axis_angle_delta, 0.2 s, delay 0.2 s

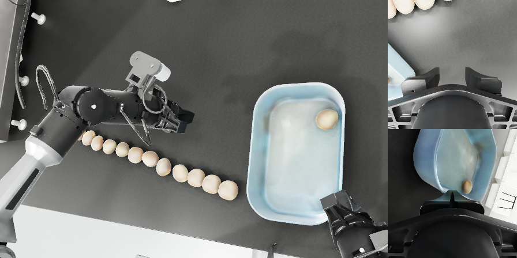R 204 -107 70, 70 40 -59, 50 32 81, 0. L 344 200 101, 20 -16 -97, 43 90 -6, 46. Camera 172 -218 693, 19 53 -83, 12 -85 -52

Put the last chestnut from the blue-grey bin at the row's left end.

right position: 0.0 0.0 0.0; rotation: 0.31 -0.90 -0.30 0.1
left position: 0.0 -8.0 -1.0; rotation: -0.17 -0.13 -0.98 13.8; gripper: 4.5
